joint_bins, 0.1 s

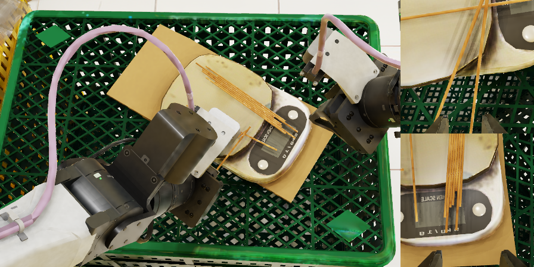R joints 6 79 46 -33 -27 -42, 287 -120 121, 31 50 -81, 82 -57 -4, 32. L joints -44 72 30 -17 -5 -6, 216 42 77, 44 -30 -85, -59 -80 -2, 19. Camera -1 -7 737, 38 7 -92, 3 -100 -6

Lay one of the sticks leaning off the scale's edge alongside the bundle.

128 128 128 128 128 128 92 128 127 127 129 128 128 57
